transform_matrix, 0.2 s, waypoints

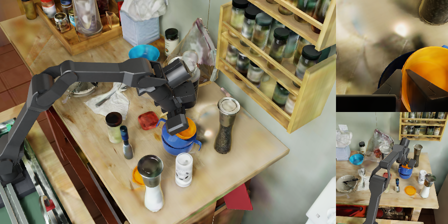R 517 -167 101, 48 -13 -87, -39 -92 -8, 2. Camera 50 -813 1001, 36 57 -74, 84 -54 0
matrix: 0.788 -0.388 0.478 0.517 -0.375 -0.918 -0.127 -0.167 0.488 -0.080 -0.869 0.101; gripper: 0.002

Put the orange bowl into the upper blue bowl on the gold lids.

matrix: 0.785 -0.387 0.483 0.517 -0.374 -0.918 -0.128 -0.166 0.493 -0.080 -0.866 0.094; gripper: 0.000
